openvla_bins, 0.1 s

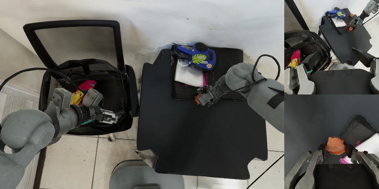R 293 28 874, -18 26 95, -56 -82 12, 51. L -105 41 628, 50 -11 86, 80 44 -41, 100. Camera 894, 3 -21 -98

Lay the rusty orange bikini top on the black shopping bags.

133 127 128 129 129 131 121 128 128 128 128 128 128 254
